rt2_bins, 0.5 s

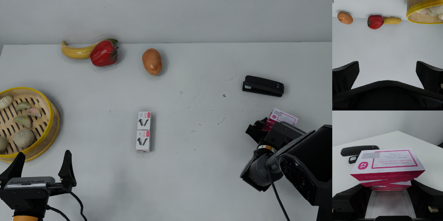R 330 -281 22, 74 -44 -51, -52 -85 -1, 72. L 183 300 196, 98 4 -20, -5 100 -3, 100. Camera 3 2 830, 43 4 -90, 3 -100 -3

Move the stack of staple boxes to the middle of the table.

0 128 128 128 128 127 129 90 128 128 128 128 128 128 0
